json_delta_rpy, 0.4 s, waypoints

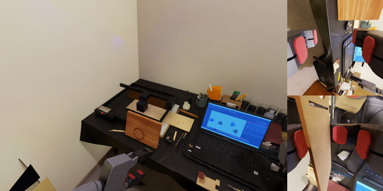R 429 -737 73, -9 -31 -95, 25 91 -32, 1. L 529 1 101, 61 -55 -57, 43 -38 82, 106. Base. Camera 130 1 802, 83 0 -56, 0 -100 -1

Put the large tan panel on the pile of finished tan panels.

{"right": {"position": {"x": -4.6, "y": -22.3, "z": -2.1}, "rotation": {"roll": 0.1, "pitch": 0.2, "yaw": -2.1}, "grip": 0.00}, "left": {"position": {"x": 0.1, "y": -0.1, "z": 0.1}, "rotation": {"roll": 0.1, "pitch": -0.1, "yaw": 0.0}}}
